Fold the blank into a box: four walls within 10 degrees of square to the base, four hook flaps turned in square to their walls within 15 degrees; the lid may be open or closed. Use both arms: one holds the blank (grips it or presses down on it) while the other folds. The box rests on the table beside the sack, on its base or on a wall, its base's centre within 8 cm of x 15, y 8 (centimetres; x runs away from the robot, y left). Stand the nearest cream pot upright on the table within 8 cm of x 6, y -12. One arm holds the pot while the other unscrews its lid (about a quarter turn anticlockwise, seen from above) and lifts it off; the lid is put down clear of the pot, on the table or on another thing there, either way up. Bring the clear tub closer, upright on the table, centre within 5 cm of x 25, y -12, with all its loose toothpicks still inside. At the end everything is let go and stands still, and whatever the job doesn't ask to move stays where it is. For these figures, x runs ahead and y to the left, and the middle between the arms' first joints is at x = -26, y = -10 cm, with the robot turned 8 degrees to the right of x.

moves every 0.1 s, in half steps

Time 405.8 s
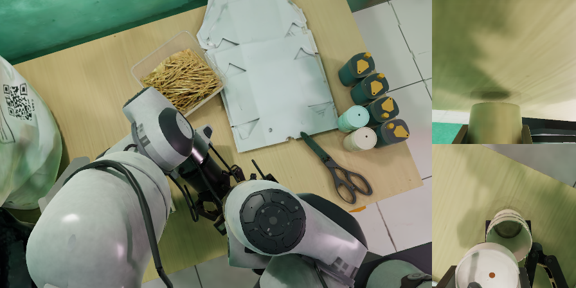C582 R513687246496600504425500434051e592546194 L514710238558553438572501569045e469574213

R554510497496516498490 L496496507
R543514491496510498490e518498496 L496496507
R535516489495506497490e513498500 L496496507
R530518486495504497490 L497496505
R528518485 L498496504
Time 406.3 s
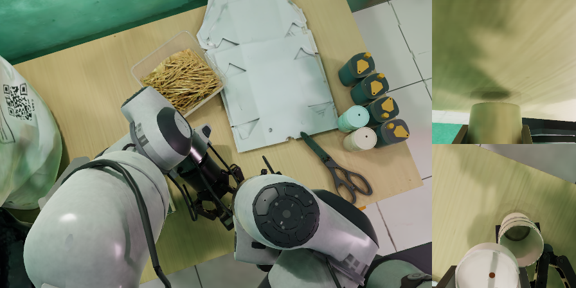C582 R516686247496600504422500438051e594546193 L514710238559553439572500569045e469574213

R528518485 L501496503
R523516487
R516510490
R507504495
hold
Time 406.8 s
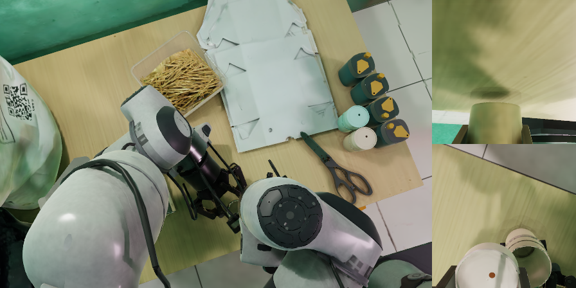C582 R520689245499600502421500438051e595546193 L514709239559553439572500569045e469574213

R497498501
R496496500
R496498500
hold
hold
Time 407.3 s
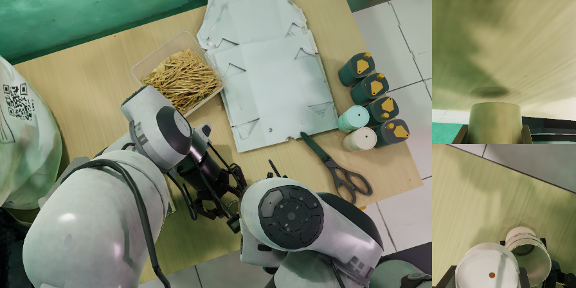C582 R520688245498600503421500438051e595546193 L514709239559553439572500569045e469574213

hold
hold
hold
R514502507500506500490 L500504500
R530502516500510500490 L500508500
